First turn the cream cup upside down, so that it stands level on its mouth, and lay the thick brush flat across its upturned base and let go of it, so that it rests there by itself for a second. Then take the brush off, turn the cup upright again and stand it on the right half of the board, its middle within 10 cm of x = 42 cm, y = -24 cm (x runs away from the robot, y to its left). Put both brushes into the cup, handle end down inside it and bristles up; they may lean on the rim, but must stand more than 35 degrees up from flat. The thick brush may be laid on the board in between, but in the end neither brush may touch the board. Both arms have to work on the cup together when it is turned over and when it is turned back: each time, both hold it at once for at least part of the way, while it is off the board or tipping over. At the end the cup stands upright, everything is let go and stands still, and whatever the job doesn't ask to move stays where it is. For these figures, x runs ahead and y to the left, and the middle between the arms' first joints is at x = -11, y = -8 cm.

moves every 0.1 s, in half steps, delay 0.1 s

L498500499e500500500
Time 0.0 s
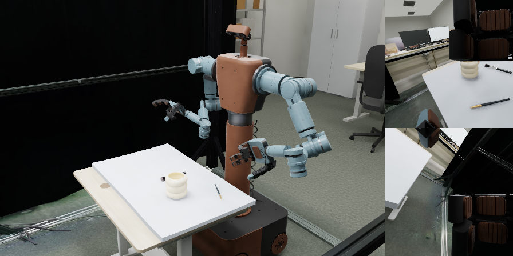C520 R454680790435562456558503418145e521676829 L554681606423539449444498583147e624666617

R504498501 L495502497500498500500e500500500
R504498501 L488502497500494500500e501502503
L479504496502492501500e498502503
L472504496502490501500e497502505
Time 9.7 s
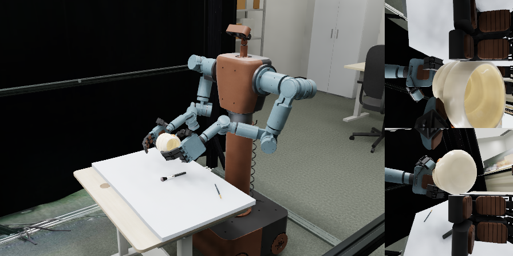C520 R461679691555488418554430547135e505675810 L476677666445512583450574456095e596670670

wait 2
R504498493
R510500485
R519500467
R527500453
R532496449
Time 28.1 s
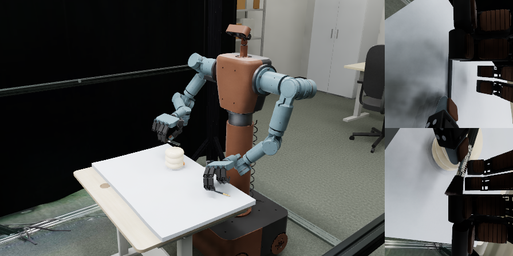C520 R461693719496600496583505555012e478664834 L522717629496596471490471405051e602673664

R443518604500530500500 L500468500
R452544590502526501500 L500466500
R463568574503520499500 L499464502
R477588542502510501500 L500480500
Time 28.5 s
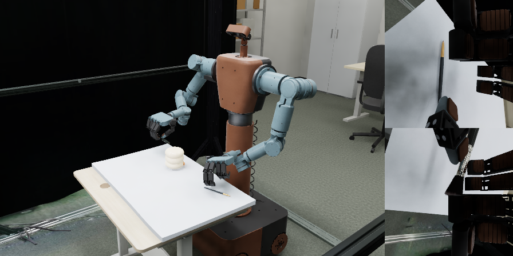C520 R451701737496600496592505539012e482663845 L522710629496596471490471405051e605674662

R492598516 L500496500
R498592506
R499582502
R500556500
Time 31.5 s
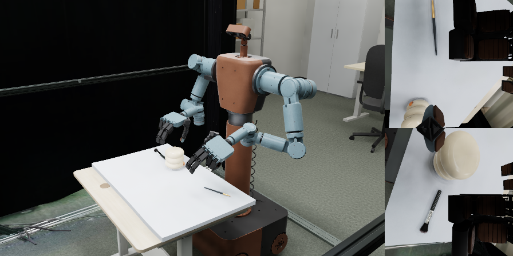C520 R476690707499600499590501544124e492672817 L509681630471576558453542422123e621670631

R524500471501498498507 L495488497511506505505
R509500487 L496494499505504503500
R503498495
hold
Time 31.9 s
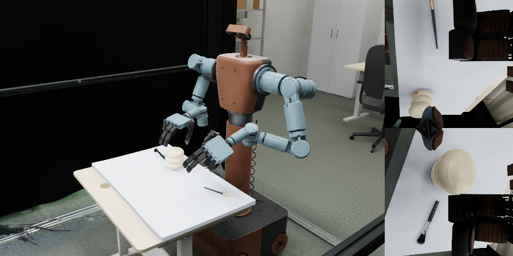C520 R479690703500600500589500545129e494672812 L509680630471572563450544426127e622669628

hold
R500508500
R499516502
R496538502
R496554502
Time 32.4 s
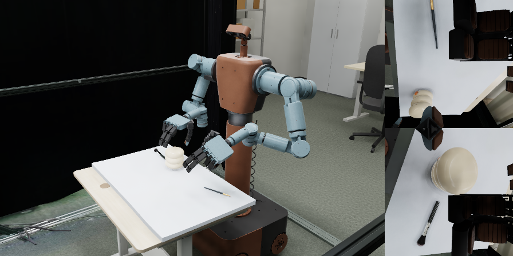C520 R479694703501600499589500545129e494672812 L509680630471572563450544426127e622669628

R498558503
R499556502
R499542502
R499526502
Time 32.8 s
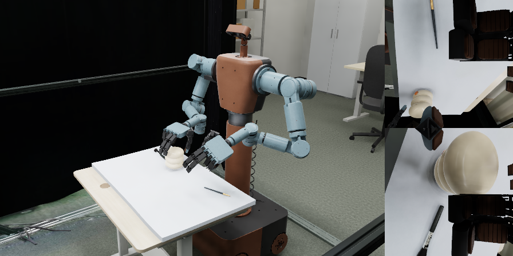C520 R478705703501600500590500545129e494672813 L509680630471572563450544426127e622669628

R493512496500500500460
R488504492500500500460
R490500493499500502469
R492498494499500502477
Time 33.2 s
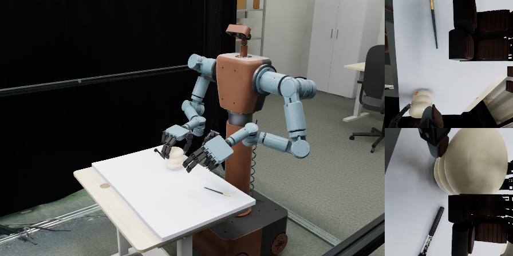C520 R477706702501600499589500545092e494672812 L509680630471572563450544426127e622669628

R495488497502500501484 L499500502504498501500
R498478499500500500484 L496500502506498502500
R499450497496502495485 L493500507511498505500
R498426496496504492490 L492502509517496507500
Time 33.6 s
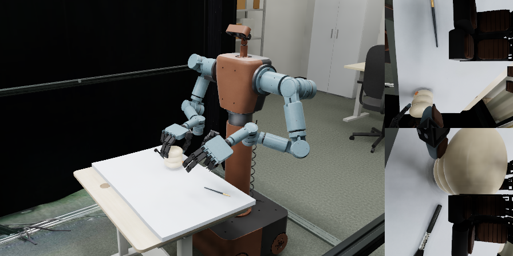C520 R476702703500600501590499544092e493672812 L508679630468569565450546427127e622669629

R496422485481510478490 L487504513523494508500
R492428476471514464490 L482502517528494509500
R487450477472516462490 L481502518531494511500
R487466477471518464490 L479502520533492512500
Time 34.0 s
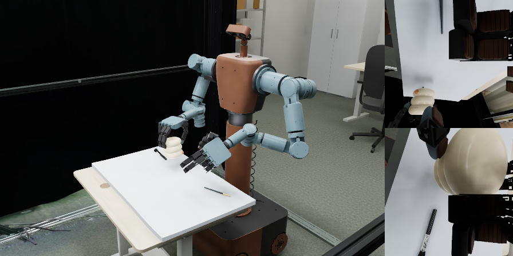C520 R475687698522596483592486537092e495672810 L504679633461552576448556435127e621671633

R487480477471518464490 L479504520535492512500
R487486477472518462490 L479504520535492512500
R487486477472518462490 L479504520534492513500
R488486478472518462490 L478504522534492513500
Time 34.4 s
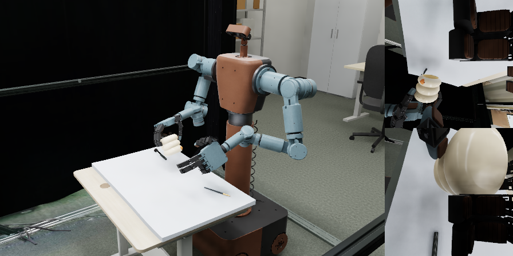C520 R472684693543580458590467529092e498672807 L500680638452527584446566448127e620674639

R488488478472516462490 L477504523534494511500
R488490475471516461490 L475502527535494512500
R487490477472518462490 L469500535534492513500
R488488478471518464490 L463502545533492512500
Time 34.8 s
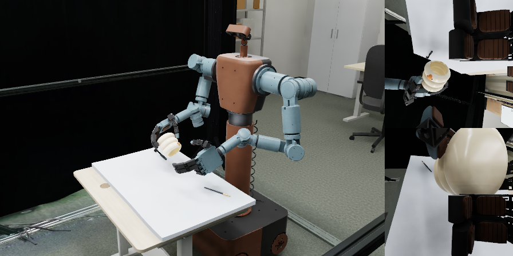C520 R469682688556554437581448527092e502672803 L494680644447499585441572464127e617675648

R489488476471518464490 L459498554523494508500
R488490478474516463490 L459494557512498503500
R490490479476514467490 L467492550506500502500
R491490482480512472490 L473494540
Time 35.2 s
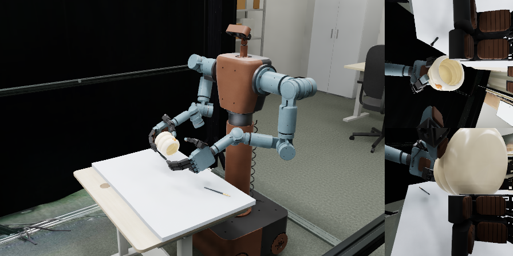C520 R466679684557524421569434530092e506672799 L486679654445488583439574470127e611676659

R494494487486508481490 L482496527
R497494493491506489490 L489496517
R499498497496502495490 L494498508
hold
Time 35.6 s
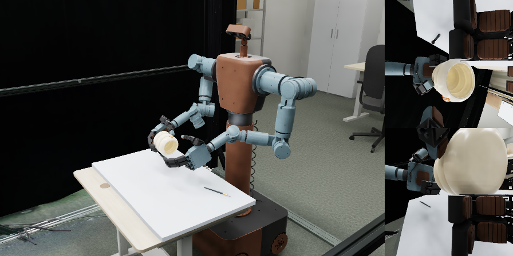C520 R466678682555512418563429532092e508672797 L483679659445488583439574470127e608675663

hold
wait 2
L496502507
L491504513
L477506530
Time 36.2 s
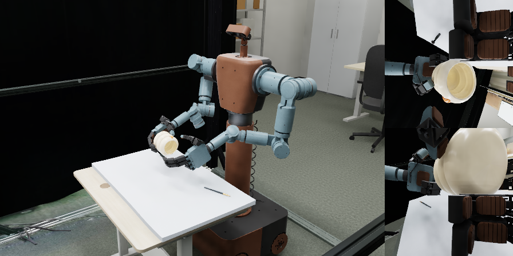C520 R466678682555512418563429532092e508672797 L483679660445488582439574470127e606674666

L467506545
L467500550
L468498548
L476496537
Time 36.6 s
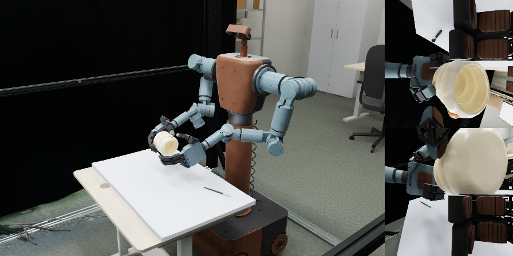C520 R466678682555512418563429532092e507672797 L476680669445488582439574470127e602672671

Re487498501 L486496524
Re486498500 L488500507500500500460e490492522
L488508497500500500460e491494518
L492508494503498499471
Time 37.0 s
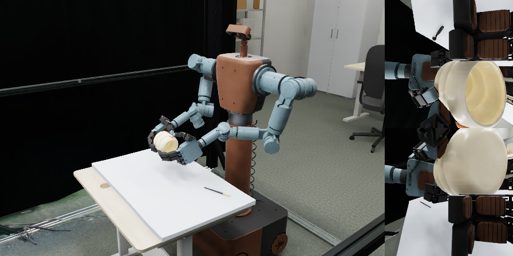C520 R465678682555513418563429532092e506671797 L473679672445487583439573471096e599671675

L495506497500500500478
R503500495495500497490 L500502493493500496481
R507502490488500492490 L505500489488500492481
R510506485483500489490 L510494485483500489482
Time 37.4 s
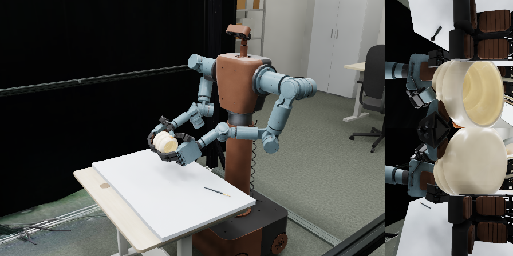C520 R465679681555507417561429535090e506671797 L472679671445492583440574468094e597670676

R512508482478500486490 L513494480478500486490
R511508483482500488490 L511492483482500488490
R510508485485500490490 L509494487483500489490
R509502494492500494540 L504496493492498494490
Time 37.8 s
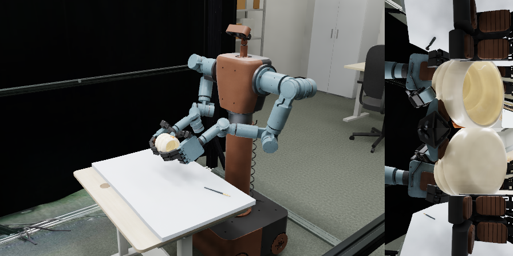C520 R468680677555489417554429545090e507672798 L475678667445510583448573456094e597670675

R508498506500500500540
R508492506500500500534e493502507
R508494506500500500516e491502506
R496500517502500501508
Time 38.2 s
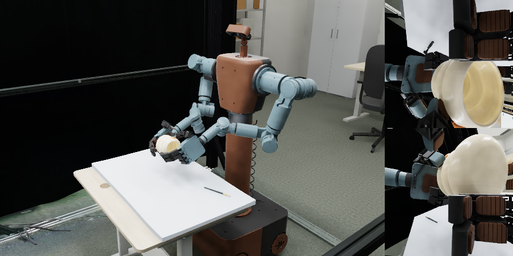C520 R470678678555489417554430546128e507672799 L475680666444512582450574455093e596670675

R486502524
R467508550
R452512571
R446520589510496514496
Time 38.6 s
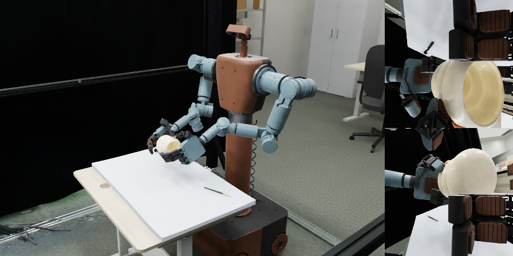C520 R464678687555488417554430546129e504673808 L475680667445512582450574455093e597670675

R444524598520490528495
R458522585526488537490 L498502503496504499490
R473520566530488542493 L496502507491506499490
R482518555530486542492 L492504512479512498490
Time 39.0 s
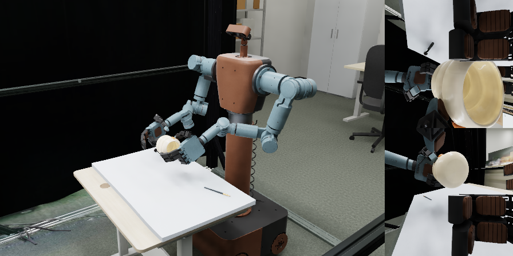C520 R456682704561518423568438540118e496673824 L475680667446515583449573454093e596670674

R483516551529486543494 L489508519469518499490
R484516549530486544491 L486510524462522499490
R486518550532486543493 L484510528456526497490
R484516552530486542491 L483510529453526498490
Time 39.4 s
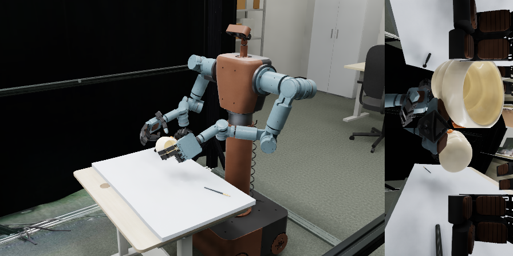C520 R453686715557554438581454535102e489670835 L472682672461539583442560445093e594670669

R483516551530486542494 L483510529455526499490
R484516549530484544491 L483510529455526499490
R486514550530484544494 L481510528455526499490
R486516550532486543491 L481510528453528498490
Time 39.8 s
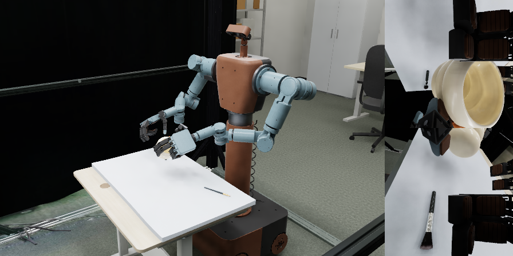C520 R450688725540583460589475537088e483664844 L469685679477566572431541440093e590668663

R486516550530486542493 L483510529453526498490
R486520550530486542491 L483510529455526499490
R486524553530486544494 L483510529455528499490e468478476
R493544553528486541491 L481508528455526499490
